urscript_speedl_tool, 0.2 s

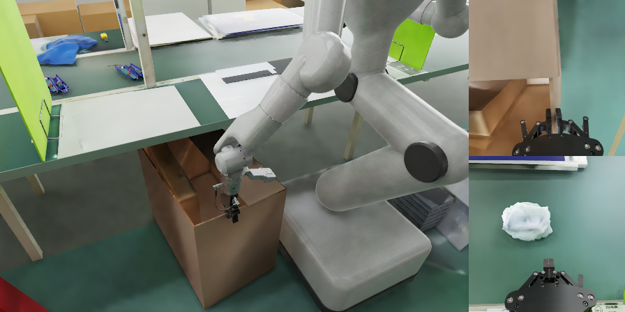R 496 478 1622, -29 71 64, 91 0 41, 0. L -18 781 694, -6 99 15, 48 16 -86, 7. Camera 553, 0 62 79, 100 0 0

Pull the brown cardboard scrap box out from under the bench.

speedl(in_tool([0.000, 0.000, 0.000, 0.00, 0.00, 0.00]), a=5) # right
rq_move(255) # right
speedl(in_tool([0.000, 0.000, 0.001, 0.00, 0.00, 0.00]), a=5) # left
rq_move(255) # left
